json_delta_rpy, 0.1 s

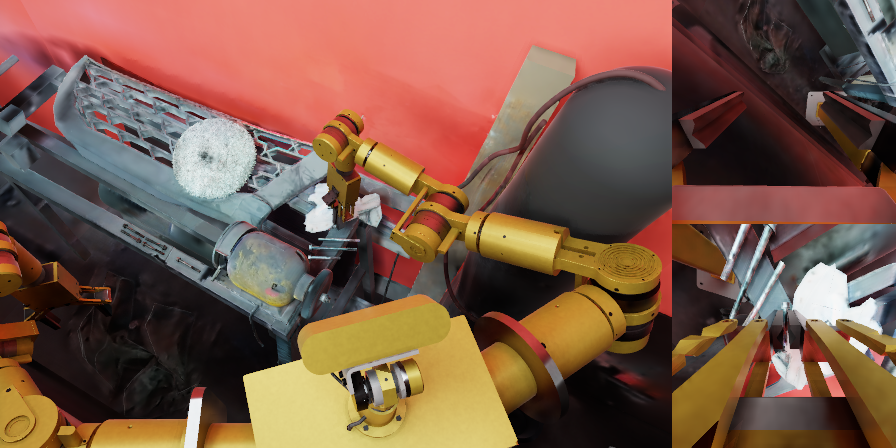R 525 -121 34, -3 6 -100, 95 30 -1, 6. L 351 489 189, 2 0 -100, 0 -100 0, 91. Camera -170 87 1255, 49 -14 -86, -27 -96 0

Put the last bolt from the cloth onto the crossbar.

{"right": {"position": {"x": -5.2, "y": 3.3, "z": 10.4}, "rotation": {"roll": 0.0, "pitch": 0.0, "yaw": -0.1}, "grip": 0.00}}
